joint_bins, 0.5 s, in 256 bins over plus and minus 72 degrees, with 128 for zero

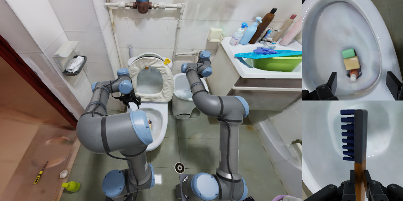R joints -89 -141 -46 -71 87 192, 874 -360 531, 19 -4 -98, 21 98 0, 15. L joints -76 -102 -100 -84 84 -157, 503 187 551, -24 -17 -96, 13 97 -20, 73. Camera -65 45 1371, 62 1 -79, 3 -100 1

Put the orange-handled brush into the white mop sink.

128 112 123 147 128 128 0 115 112 117 150 128 105 214
